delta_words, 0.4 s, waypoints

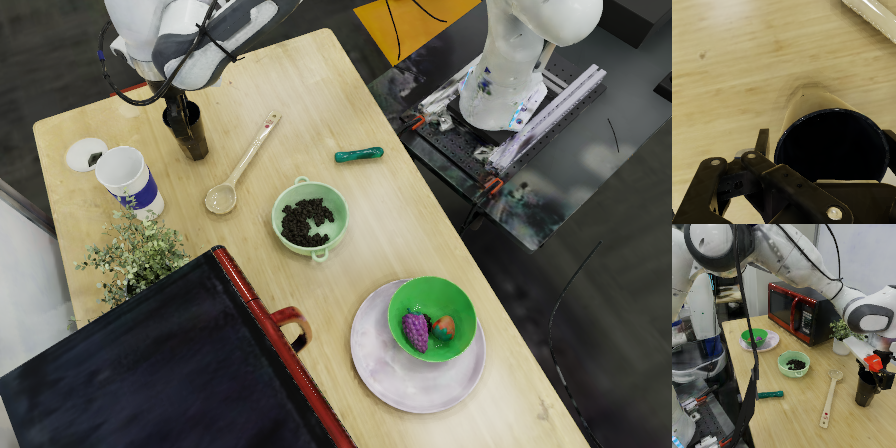R -315 837 661, 1 100 1, 21 1 -98, 88. Camera 940, -1 89 45, 100 1 0

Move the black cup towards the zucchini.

R left 2 down 2 tipnear 1 tipleft 1 open 1
